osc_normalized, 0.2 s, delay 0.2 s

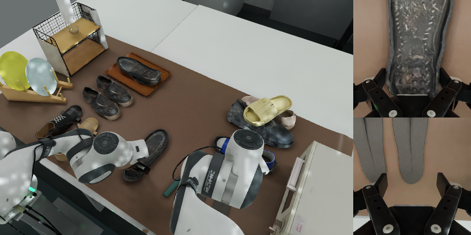R 343 -367 124, -1 -2 -100, 7 -100 1, 74. L 300 4 17, 27 4 -96, 7 -100 -2, 87. Camera -6 -375 965, 51 31 -80, 52 -85 1

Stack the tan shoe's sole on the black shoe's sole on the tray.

[-0.001, -0.001, -0.002, 0.000, 0.000, 0.000, -0.70, 0.039, 0.001, 0.001, -0.007, -0.002, 0.005, -1.00]
